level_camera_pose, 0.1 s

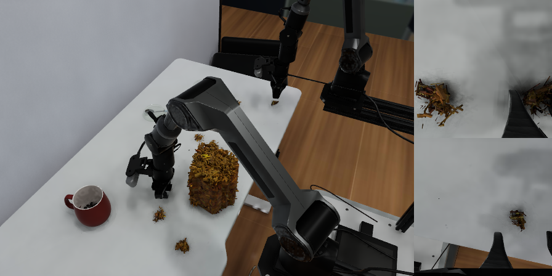R 261 709 966, 0 100 -1, 19 1 98, 53. L -126 768 553, 0 100 1, 6 -1 100, 30. Camera 780, 0 71 71, 100 0 0
R565677492500600499519501598053 L469692388500600501506499600030

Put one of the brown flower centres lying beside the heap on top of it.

R565677492500600499519501598052 L469692387501600500505500600003
